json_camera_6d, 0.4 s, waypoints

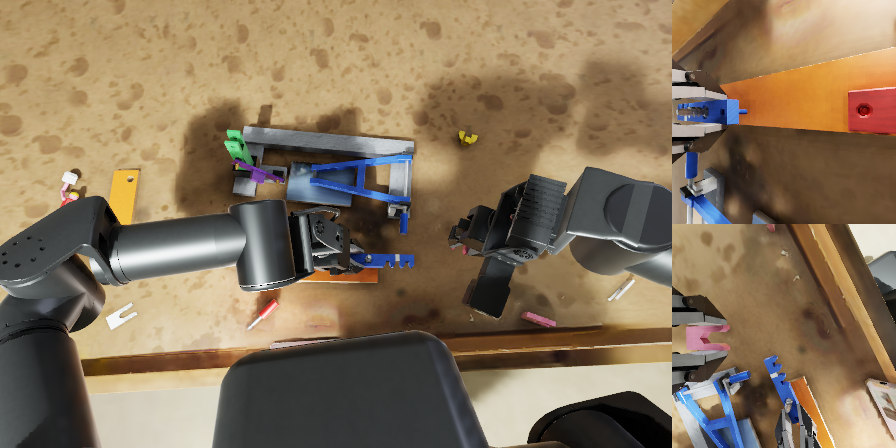R 226 34 697, -10 20 98, -91 -41 -1, 27. L 39 70 802, 50 28 82, 2 -95 31, 26. Camera 848, 0 -31 -95
{"right": {"position": [0.226, 0.034, 0.697], "rotation": [-0.396, 0.891, -0.221, -0.913, -0.409, -0.014], "gripper": 0.027}, "left": {"position": [0.039, 0.070, 0.802], "rotation": [-0.867, 0.134, 0.480, 0.023, -0.952, 0.306], "gripper": 0.026}}

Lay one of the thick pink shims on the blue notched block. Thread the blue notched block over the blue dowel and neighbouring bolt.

{"right": {"position": [0.226, 0.034, 0.697], "rotation": [-0.394, 0.892, -0.221, -0.913, -0.407, -0.014], "gripper": 0.013}, "left": {"position": [0.039, 0.072, 0.812], "rotation": [-0.862, 0.142, 0.486, 0.014, -0.952, 0.304], "gripper": 0.011}}
